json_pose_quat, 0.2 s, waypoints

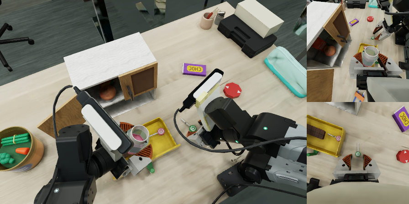R 189 -177 36, 46 15 -87, 32 -95 0, 50. L 223 27 127, 24 -76 -61, -97 -25 -8, 63. Camera 66 58 659, 41 -21 -89, -46 -89 0
{"right": {"position": [0.189, -0.177, 0.036], "rotation": [0.039, -0.955, -0.155, -0.249], "gripper": 0.050}, "left": {"position": [0.223, 0.027, 0.127], "rotation": [0.243, 0.698, -0.564, 0.369], "gripper": 0.063}}

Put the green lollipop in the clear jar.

{"right": {"rotation": [0.038, -0.955, -0.154, -0.249]}, "left": {"gripper": 0.048}}
